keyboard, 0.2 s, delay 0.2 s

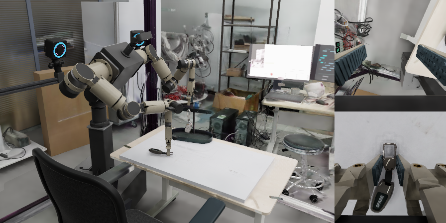R 8 862 1641, 1 100 0, -3 0 -100, 21. L 175 738 2197, -3 100 -1, -31 -2 -95, 76. Camera 884, 0 34 94, 100 0 0

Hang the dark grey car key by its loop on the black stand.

R> d19 r25 w17 i4 q6 l5 x21
